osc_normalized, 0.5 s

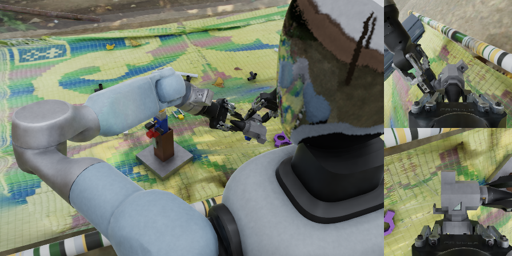R 529 -196 137, 32 38 -86, 24 85 47, 43. L 494 -138 162, -2 -77 -64, -61 52 -60, 31. Camera -243 272 883, 71 -24 -66, -32 -95 0

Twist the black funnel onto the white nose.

[0.004, -0.004, 0.000, 0.000, 0.000, 0.000, 1.00, -0.001, 0.002, 0.002, -0.096, -0.316, -0.168, 1.00]
